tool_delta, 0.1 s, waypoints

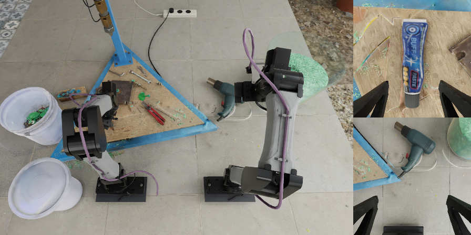R 263 605 412, 0 89 46, 100 -1 2, 90. L -356 853 437, -48 87 11, 22 0 97, 66. Camera 904, 0 89 46, 100 0 0

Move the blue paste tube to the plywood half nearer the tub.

L496500547500500503501
